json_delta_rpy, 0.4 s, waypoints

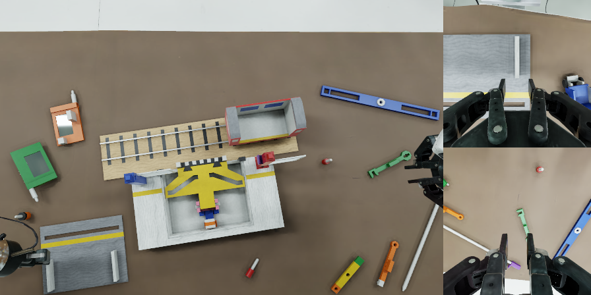R 495 -383 259, 0 0 -100, 99 14 0, 23. L 288 466 64, -25 -5 -97, -14 99 -1, 38. Camera 454 15 873, 15 -1 -99, 0 -100 1

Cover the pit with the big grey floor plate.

{"right": {"position": {"x": 0.0, "y": 0.0, "z": 0.1}}, "left": {"position": {"x": -12.1, "y": -1.8, "z": -47.0}, "rotation": {"roll": 0.8, "pitch": -0.2, "yaw": 0.0}, "grip": 0.44}}
